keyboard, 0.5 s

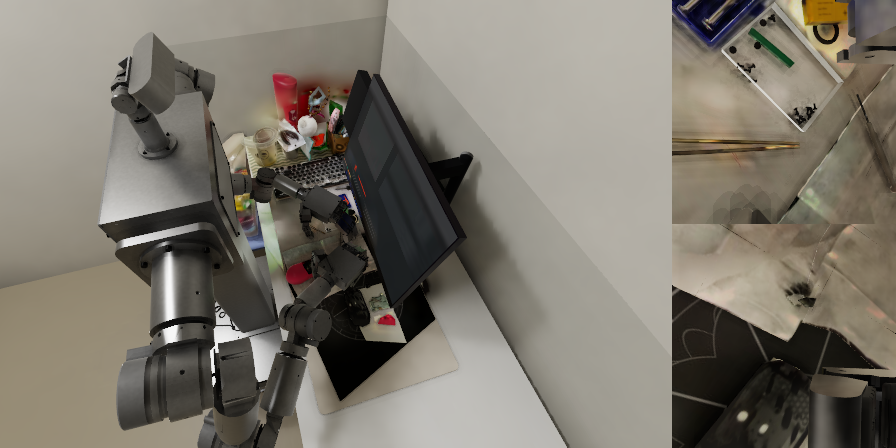R 0 928 459, -23 97 7, -91 -19 -37, 111, tips -60 -34 151, -95 -159 147, -73 -182 144, -6 -90 64. L -31 945 616, -15 96 -22, 99 14 -4, 98, tips -59 60 142, -81 170 130, -59 195 128, -11 105 32. Camera 973, 0 82 57, 100 0 0

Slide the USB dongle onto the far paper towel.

R> a17 r2 w1 k2 q4 j1 L> z2
